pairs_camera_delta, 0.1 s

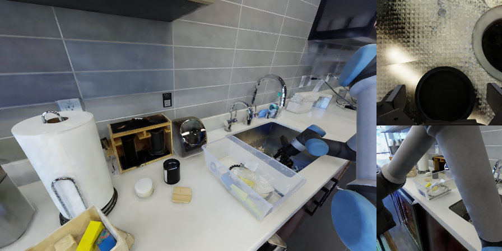R 564 231 902, -41 71 57, 41 -41 81, 85. Camera 636, 2 -89 -45

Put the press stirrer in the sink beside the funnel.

position x=+5 y=-59 z=-45 rotation rx=-1.8 ry=+4.7 rz=+0.5 grip=-1
